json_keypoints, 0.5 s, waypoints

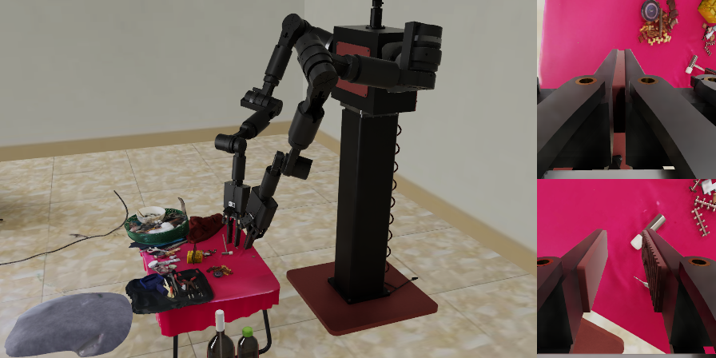R 451 -42 61, 12 7 -99, 55 -84 1, 27. L 466 188 159, 12 -40 -91, 23 -88 42, 0. Camera 941 1677 956, -32 -88 -34, -94 34 0
{"right": {"points": [436.4, -49.5, 180.2, 437.7, -22.1, 61.0, 463.3, -61.2, 61.5]}, "left": {"points": [451.2, 236.7, 268.3, 468.2, 179.5, 163.7, 463.6, 197.1, 155.3]}}

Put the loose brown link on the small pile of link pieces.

{"right": {"points": [385.5, -9.6, 155.5, 375.3, 12.9, 35.8, 407.0, -20.7, 35.7]}, "left": {"points": [448.5, 238.0, 265.5, 464.9, 180.4, 161.1, 460.4, 198.0, 152.6]}}
